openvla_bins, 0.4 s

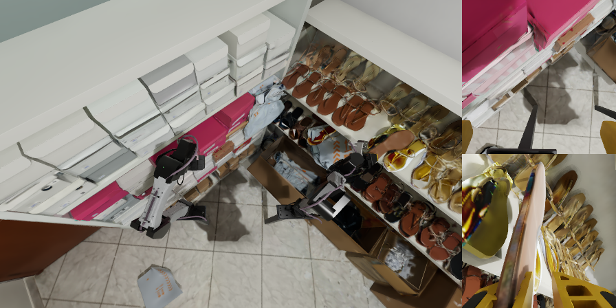R 715 8 921, 95 -30 12, 16 10 -98, 13. L -194 31 856, -2 -8 100, 100 0 2, 94. Camera 1276, 0 -41 -91

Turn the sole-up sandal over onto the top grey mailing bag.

97 135 116 139 88 129 0 128 128 128 128 128 128 255
